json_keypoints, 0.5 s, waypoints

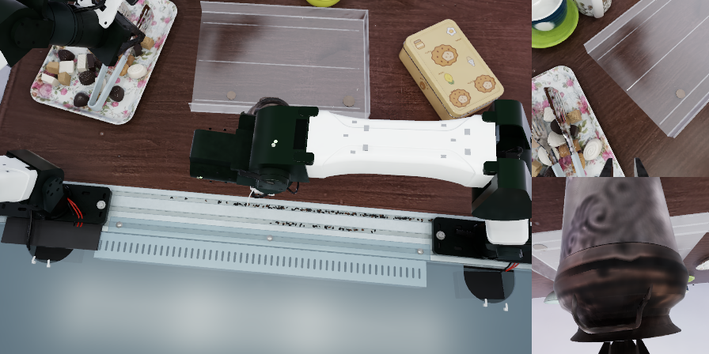R 133 10 171, 71 2 -70, 4 100 7, 17. L 259 251 183, 48 -41 -78, -64 -77 0, 15. Camera -166 5 817, 30 1 -95, 9 -100 2
{"right": {"points": [48.4, 7.1, 255.2, 132.7, -8.5, 169.3, 134.2, 28.2, 171.9]}, "left": {"points": [201.3, 299.9, 276.4, 248.0, 237.7, 183.4, 270.5, 264.6, 183.2]}}

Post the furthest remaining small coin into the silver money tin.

{"right": {"points": [48.2, 8.5, 257.3, 132.9, -5.7, 171.7, 134.3, 28.5, 174.4]}, "left": {"points": [201.5, 299.6, 276.3, 247.4, 237.1, 183.0, 270.5, 264.6, 182.9]}}
